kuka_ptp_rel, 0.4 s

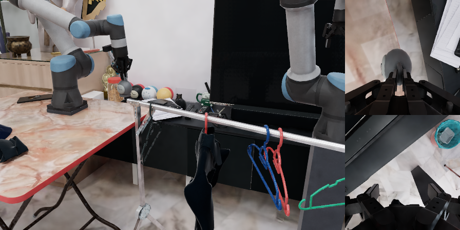R joints -204 -116 117 -90 -90 17, 330 -598 1052, -2 1 -100, -65 -76 0, 85. L joints -266 -124 147 -116 -83 204, 181 376 882, 13 -4 -99, 93 -34 14, 9. Camera -1228 -404 1229, 89 32 -33, 34 -94 0

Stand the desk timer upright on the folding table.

L: PTP_REL {A1 -3.45, A2 1.82, A3 4.80, A4 -6.09, A5 0.12, A6 -3.60}
L: GRIP(0.4)
